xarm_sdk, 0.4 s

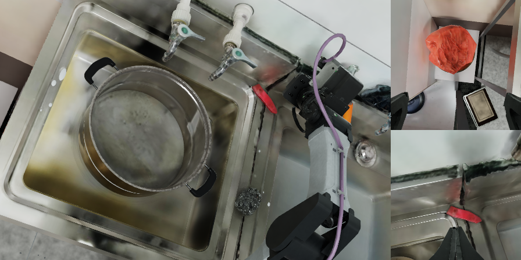R 551 -447 358, 73 -20 -66, -27 -96 -1, 0. L 273 355 461, 46 0 -89, 2 -100 1, 90. Camera -71 186 1207, 41 -38 -83, 16 -87 47
right.set_servo_cartesian([550.7, -446.7, 358.0, -178.8, -48.8, -16.7])
right.set_gripper_position(0)
left.set_servo_cartesian([272.8, 354.8, 460.9, 179.6, -27.3, 1.3])
left.set_gripper_position(850)

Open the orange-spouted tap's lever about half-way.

right.set_servo_cartesian([586.4, -511.6, 361.9, -179.6, -57.9, -19.4])
right.set_gripper_position(1)
left.set_servo_cartesian([272.8, 354.8, 461.0, 179.6, -27.4, 1.2])
